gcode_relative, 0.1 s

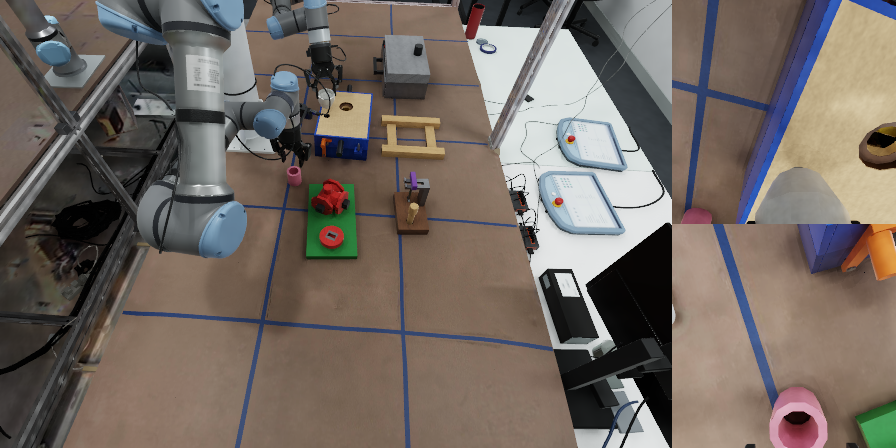R 224 -266 99, 0 0 -100, 95 -30 0, 63. L 320 9 177, 16 -48 -86, 96 27 2, 63. Camera 421 -1147 986, -3 58 -82, 100 6 1

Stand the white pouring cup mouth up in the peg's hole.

T1 G91 G1 X0.0 Y0.0 Z0.0 A0.0 B0.0 C0.0 S63.3
T2 G91 G1 X-0.1 Y0.4 Z0.3 A0.2 B0.1 C0.0 S22.5
